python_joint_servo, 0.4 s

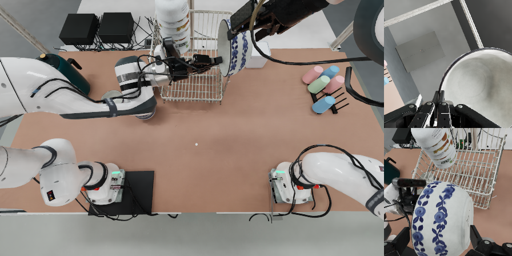R joints -6 -38 35 -101 32 103 19, 302 -111 656, 38 40 -84, 30 -91 -30, 89. L joints -66 -6 15 -128 -135 127 77, 349 -71 532, 8 -98 19, -41 14 90, 4. Camera -55 18 936, 36 1 -93, -1 -100 -2
right.servo_j([-0.110, -0.668, 0.616, -1.771, 0.552, 1.793, 0.324])
right.gripper.move(0.089)
left.servo_j([-1.155, -0.112, 0.265, -2.227, -2.360, 2.219, 1.339])
left.gripper.move(0.004)

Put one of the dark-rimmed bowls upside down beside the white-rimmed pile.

right.servo_j([-0.111, -0.668, 0.620, -1.774, 0.552, 1.798, 0.324])
right.gripper.move(0.085)
left.servo_j([-1.155, -0.111, 0.264, -2.223, -2.360, 2.222, 1.338])
left.gripper.move(0.000)
